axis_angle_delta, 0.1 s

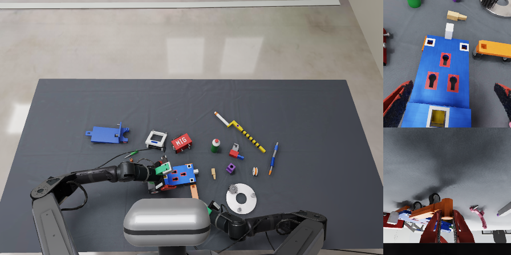R 242 -88 53, 43 55 -71, -80 59 -2, 18. L 386 34 82, 12 -69 -71, -97 -25 8, 95. Camera 65 -30 1208, 45 -3 -89, -3 -100 2

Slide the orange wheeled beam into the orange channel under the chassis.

right position: 0.0 0.0 0.0; gripper: 0.1
left position: 0.4 -0.1 -0.3; rotation: 0.64 -0.35 -0.68 1.6; gripper: 9.6
